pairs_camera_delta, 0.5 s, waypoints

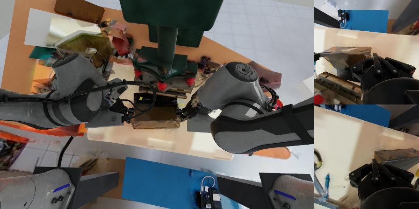R 118 68 589, -23 42 88, -97 -11 -20, 0. L -133 75 585, 27 54 80, -96 11 25, 0. Camera 605, -1 -42 -91

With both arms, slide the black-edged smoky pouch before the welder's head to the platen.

R: position x=+13 y=-2 z=-10 rotation rx=+1.1 ry=-1.4 rz=-0.4 grip=+1 | L: position x=+29 y=-2 z=-1 rotation rx=-0.2 ry=-0.5 rz=-0.5 grip=+1
